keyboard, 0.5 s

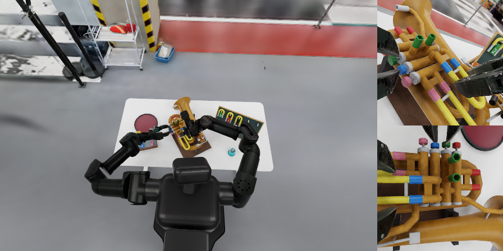R -20 1268 614, -17 93 33, 89 0 46, 57. L -153 1282 648, 63 57 52, 12 59 -80, 24. Camera 1415, -1 88 47, 100 1 0

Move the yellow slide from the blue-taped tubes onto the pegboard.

R> f1 s1 x25 L> d1 x1
